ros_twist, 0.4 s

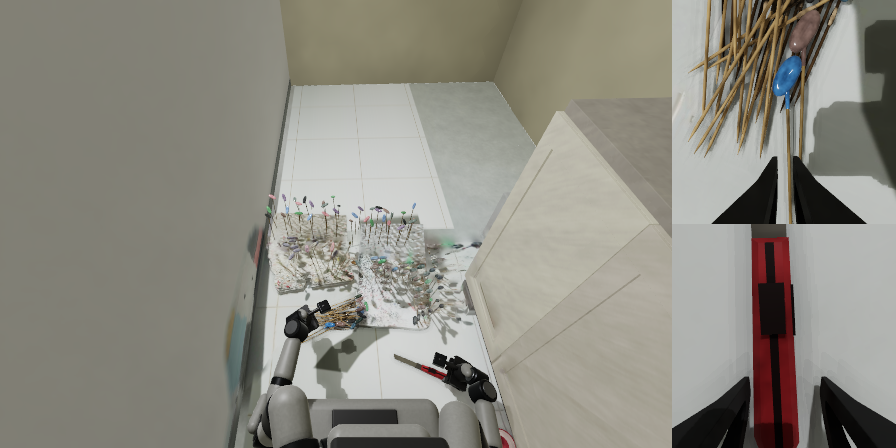R 296 -325 22, 17 30 -94, 90 -43 2, 45. L 472 176 86, 17 -33 -93, -90 -44 -1, 10. Camera -42 72 1329, 64 1 -77, -1 -100 -2

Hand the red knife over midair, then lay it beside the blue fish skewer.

right_twist: {linear: {x: -0.016, y: -0.032, z: -0.001}, angular: {x: 0.00, y: 0.00, z: 0.00}}
right_gripper: {position: 0.046}
left_twist: {linear: {x: 0.000, y: 0.000, z: 0.000}, angular: {x: 0.00, y: 0.00, z: 0.00}}
left_gripper: {position: 0.009}
